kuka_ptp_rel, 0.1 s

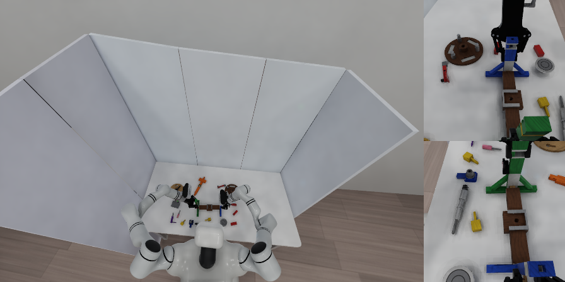R joints 42 107 -99 -68 -126 -85 115, 350 -91 71, 0 37 -93, 100 0 0, 24. L joints -43 -81 131 68 74 58 -106, 347 104 118, 0 -58 -82, -100 -1 0, 24. Camera -51 -41 1334, 63 2 -77, 2 -100 -2

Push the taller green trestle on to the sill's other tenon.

R: PTP_REL {A1 0.05, A2 0.12, A3 -0.06, A4 -0.06, A5 -0.16, A6 -0.01, A7 0.08}
R: GRIP(0.0)
L: PTP_REL {A1 -0.20, A2 -0.21, A3 0.12, A4 0.13, A5 0.31, A6 -0.20, A7 -0.49}
L: GRIP(0.0)
